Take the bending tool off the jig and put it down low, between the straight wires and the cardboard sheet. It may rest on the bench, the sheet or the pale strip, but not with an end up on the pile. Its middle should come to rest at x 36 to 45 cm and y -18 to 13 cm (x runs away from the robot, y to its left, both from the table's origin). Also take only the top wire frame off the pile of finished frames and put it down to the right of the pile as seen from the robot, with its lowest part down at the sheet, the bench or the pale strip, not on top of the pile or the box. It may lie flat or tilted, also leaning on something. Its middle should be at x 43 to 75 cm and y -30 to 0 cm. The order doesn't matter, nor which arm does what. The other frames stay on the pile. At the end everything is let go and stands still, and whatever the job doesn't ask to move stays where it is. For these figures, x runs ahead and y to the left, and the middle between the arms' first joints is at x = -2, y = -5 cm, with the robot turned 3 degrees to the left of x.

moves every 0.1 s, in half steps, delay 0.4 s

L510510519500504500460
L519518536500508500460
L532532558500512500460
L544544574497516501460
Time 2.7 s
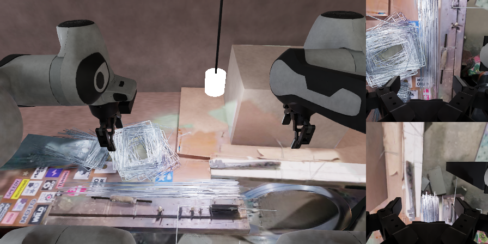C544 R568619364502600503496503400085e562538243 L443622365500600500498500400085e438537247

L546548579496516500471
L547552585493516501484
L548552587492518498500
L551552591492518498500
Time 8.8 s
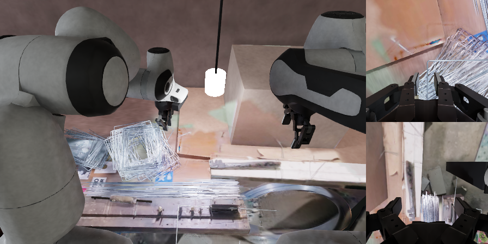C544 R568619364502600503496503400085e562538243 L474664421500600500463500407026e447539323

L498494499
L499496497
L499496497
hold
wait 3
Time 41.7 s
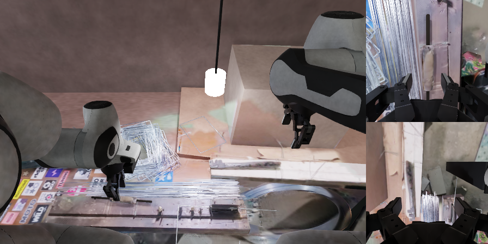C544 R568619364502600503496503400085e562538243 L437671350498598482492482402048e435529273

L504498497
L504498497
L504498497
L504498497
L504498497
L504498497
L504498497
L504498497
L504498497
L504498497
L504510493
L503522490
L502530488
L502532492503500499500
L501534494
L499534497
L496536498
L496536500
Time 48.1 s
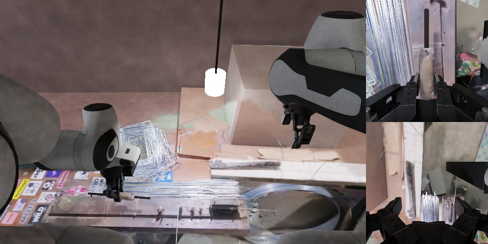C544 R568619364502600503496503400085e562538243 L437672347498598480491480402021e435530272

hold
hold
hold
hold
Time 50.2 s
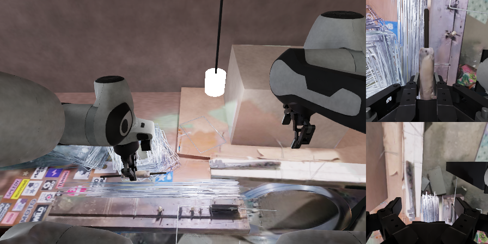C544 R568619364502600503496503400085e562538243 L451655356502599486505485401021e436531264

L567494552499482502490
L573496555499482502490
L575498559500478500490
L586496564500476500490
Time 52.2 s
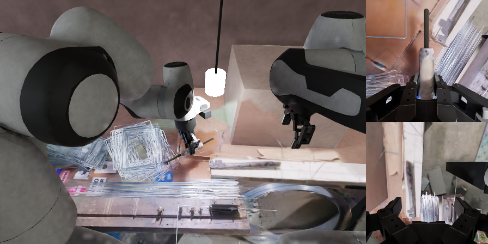C544 R568619364502600503496503400085e562538243 L498665388512598487551483416021e450534309

L508542507507502495490
L506534506507502495490
L505530503506502497490
L503524504506502497490
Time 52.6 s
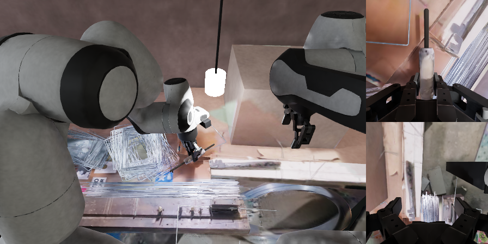C544 R568619364502600503496503400085e562538243 L501678390516598489554482418021e453538319

L503520504
L503516504
L501514503
L502514505504502497490
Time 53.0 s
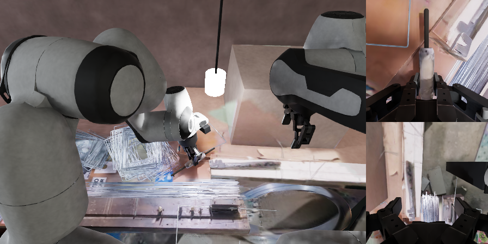C544 R568619364502600503496503400085e562538243 L501684390518598490553482417021e454540323

L502514505
L502508505
L502504505
L503498506
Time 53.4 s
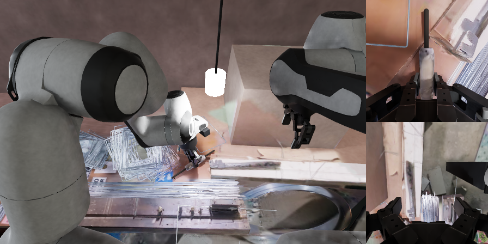C544 R568619364502600503496503400085e562538243 L502688390519598491553482417021e455542325

L503494506
L503494506505502498519
L503494506505502498519
L503496504503502499519
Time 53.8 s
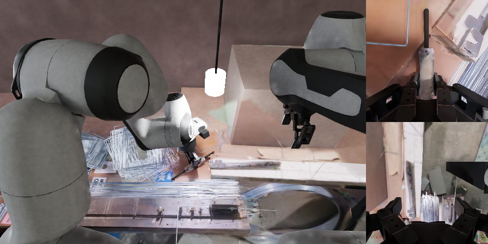C544 R568619364502600503496503400085e562538243 L501690390520598491553481417021e455543327

L500498500502500501512
hold
hold
hold
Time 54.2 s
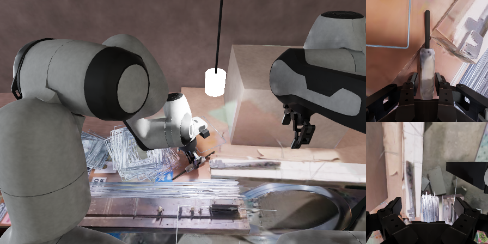C544 R568619364502600503496503400085e562538243 L502690391521598492552482417034e455543327

hold
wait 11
L495478502
L489458503
L486424504
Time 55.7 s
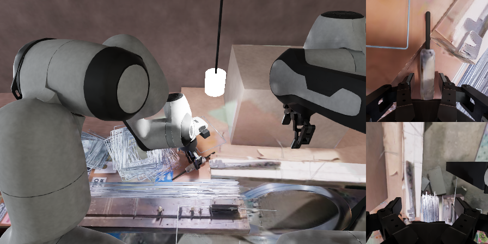C544 R568619364502600503496503400085e562538243 L502690391520598493552483416040e455543327

L484396500
L486376497
L488366493
L489364492
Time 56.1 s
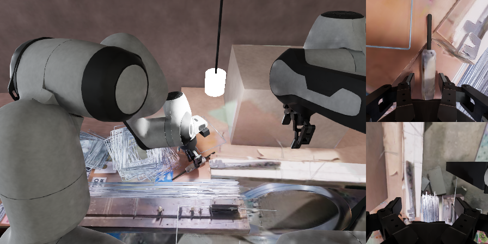C544 R568619364502600503496503400085e562538243 L502687392521598494553484417040e455541324

L490368490
L489410492
L489452494
L489488499
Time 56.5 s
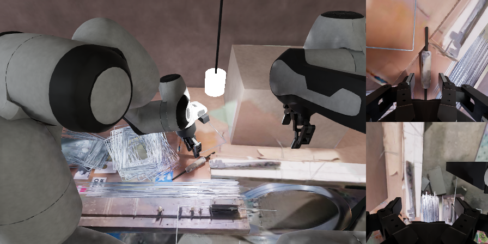C544 R568619364502600503496503400085e562538243 L501670393521598494553483417040e451535313

L489508499496504503500
L491514500495504502500
L492512502496504503500
L495510504
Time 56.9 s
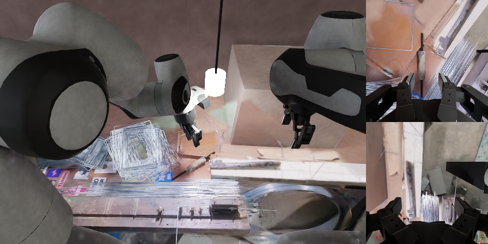C544 R568619364502600503496503400085e562538243 L501655392522597495553484417040e448531302

L496508507
L499504506
L502500508
L505498507
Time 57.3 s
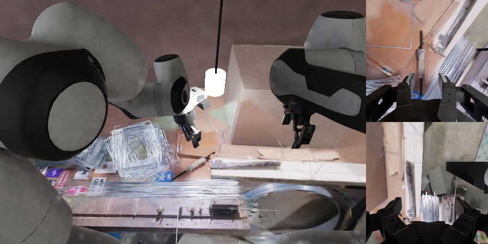C544 R568619364502600503496503400085e562538243 L500655391521598494553484417040e448531302

L507496508
L506496506
L504498502
hold
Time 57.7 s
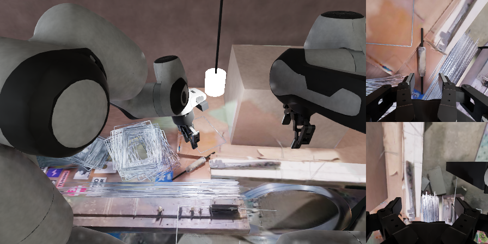C544 R568619364502600503496503400085e562538243 L499656391520598493553483417040e448531303

hold
hold
hold
hold
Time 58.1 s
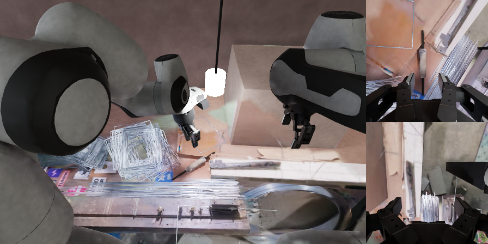C544 R568619364502600503496503400085e562538243 L500656392520598493552483416040e448532303

hold
hold
hold
hold
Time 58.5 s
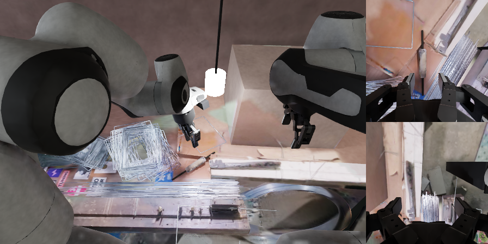C544 R568619364502600503496503400085e562538243 L500656392520598493552483416040e448532304

hold
hold
hold
hold
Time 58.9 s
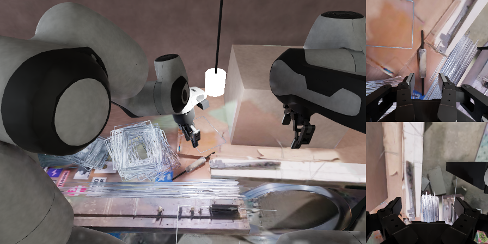C544 R568619364502600503496503400085e562538243 L500656392520598493552483416040e448532304

hold
hold
hold
hold
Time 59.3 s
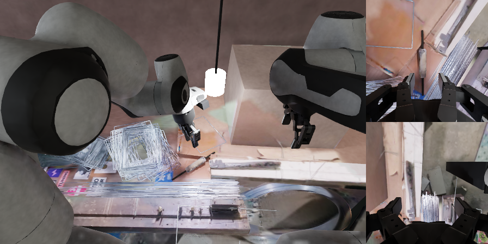C544 R568619364502600503496503400085e562538243 L500656392520598493552483416040e448532304

done
